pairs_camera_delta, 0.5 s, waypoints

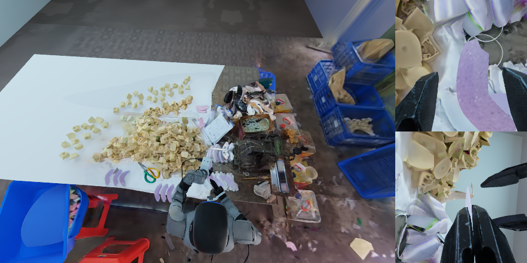R 86 313 983, -56 -71 42, -17 -40 -90, 1. L 65 230 987, 31 -11 95, 94 22 -27, 48. Camera 1109, 0 -46 -89

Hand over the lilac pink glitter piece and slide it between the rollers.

R: position x=+112 y=-11 z=-48 rotation rx=-1.3 ry=+9.9 rz=+32.0 grip=-1 | L: position x=+0 y=+0 z=+0 rotation rx=-0.1 ry=+0.0 rz=-0.1 grip=+1
